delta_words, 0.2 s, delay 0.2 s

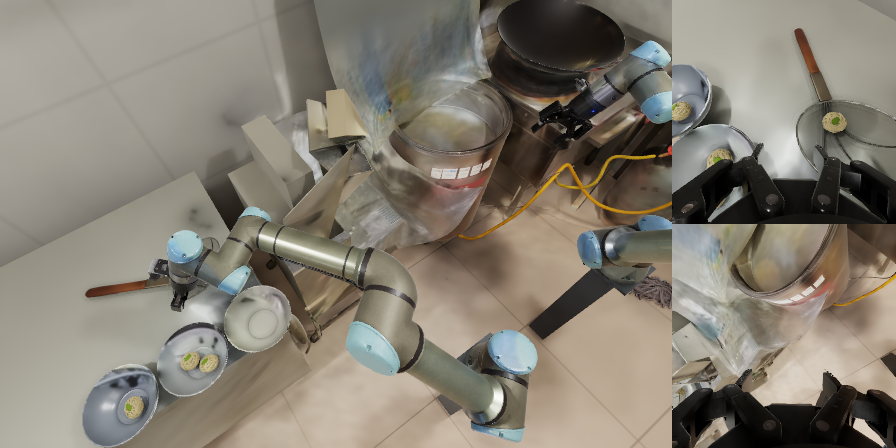R 573 837 843, -50 86 5, 85 50 -16, 88. L -537 964 416, -42 91 1, 10 4 99, 66. Camera 1122, -7 83 55, 100 9 0

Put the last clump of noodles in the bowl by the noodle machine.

R right 0 tipaway 0 L left 25 down 30 away 114 tipleft 5 close 1
